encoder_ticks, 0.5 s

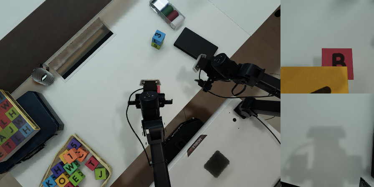R joints 13 67 58 -49 -1 -3, 288 -235 147, 47 13 -87, 27 -96 0, 75. L joints -37 103 102 -49 3 7, 388 7 219, 44 -44 -78, -70 -72 1, 43. Camera 321 131 1059, 11 -11 -99, -71 -70 0
2196,2814,2705,1485,2038,2010,75,1626,3223,3213,1491,2086,2128,43

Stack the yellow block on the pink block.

2196,2814,2705,1485,2038,2010,76,1591,3209,3185,1511,2064,2106,0
